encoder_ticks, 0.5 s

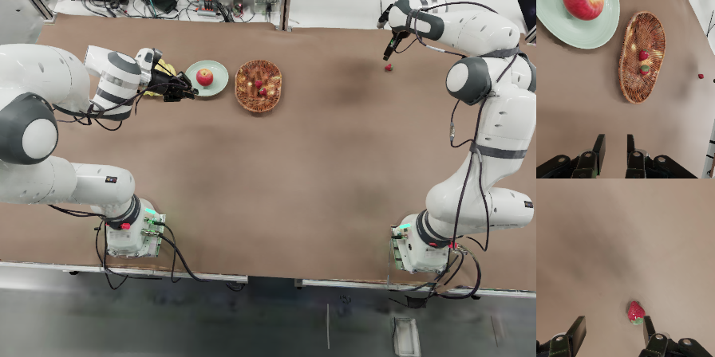R joints -4 47 13 -71 -11 119 -48, 756 -454 109, 2 0 -100, 85 -53 1, 60. L joints -1 -18 -12 -156 -78 138 27, 416 327 210, 23 -67 -70, 28 -65 71, 23. Camera -263 25 1120, 37 1 -93, 6 -100 1
2003,2587,2193,1240,1927,3403,1503,60,2034,1845,1913,272,1166,3623,2353,23

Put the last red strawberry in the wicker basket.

1985,2680,2184,1368,1928,3351,1447,60,2034,1845,1913,272,1166,3623,2353,23
